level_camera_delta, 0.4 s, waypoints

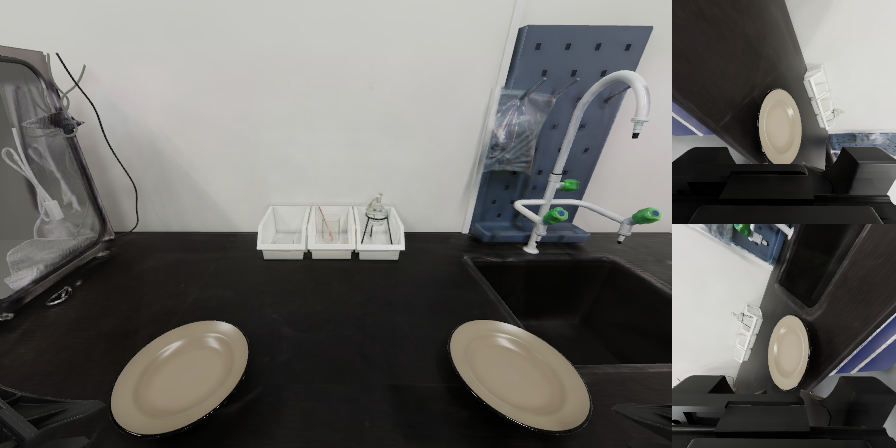R 383 382 191, -18 44 88, 43 84 -34, 52. L -318 385 193, 19 45 87, 43 -84 34, 52. Camera 512, 0 44 90, 100 -1 0

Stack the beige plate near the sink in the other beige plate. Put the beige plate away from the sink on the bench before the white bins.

R491531495495508529500 L509528494495492472499
